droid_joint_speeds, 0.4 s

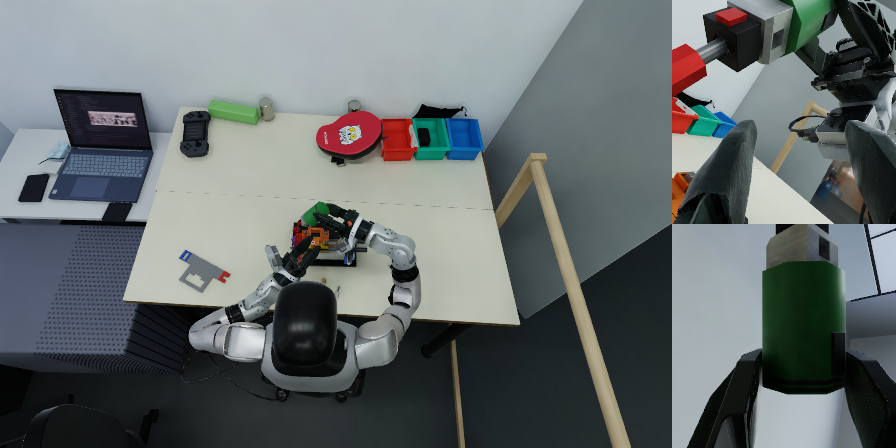R joints -47 -35 -4 -13 -84 -61 2, 316 -6 321, 42 91 3, -83 37 42, 40. L joints -14 49 -51 -36 -68 -27 1, 262 13 241, 65 -63 41, -74 -42 53, 48. Camera -155 -40 1126, 48 0 -88, 3 -100 2

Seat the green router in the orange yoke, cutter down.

[-0.45, -0.14, 0.25, 0.15, 0.23, -0.22, 0.51, 1.00, 0.22, 0.54, 0.11, 0.01, -0.09, 0.03, -0.20, 0.41]
